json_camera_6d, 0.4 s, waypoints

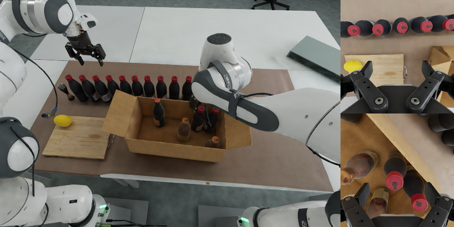R 148 -39 781, 2 52 85, 76 -56 33, 88. L -354 -221 771, 1 53 85, 100 7 -5, 87. Camera 871, -1 -52 -85
{"right": {"position": [0.148, -0.039, 0.781], "rotation": [-0.649, -0.645, 0.404, 0.761, -0.561, 0.327], "gripper": 0.088}, "left": {"position": [-0.354, -0.221, 0.771], "rotation": [0.090, -0.847, 0.524, 0.996, 0.073, -0.053], "gripper": 0.087}}

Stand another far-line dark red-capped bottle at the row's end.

{"right": {"position": [0.146, -0.027, 0.795], "rotation": [-0.641, -0.649, 0.409, 0.767, -0.553, 0.325], "gripper": 0.088}, "left": {"position": [-0.354, -0.221, 0.771], "rotation": [0.085, -0.850, 0.520, 0.996, 0.069, -0.051], "gripper": 0.088}}
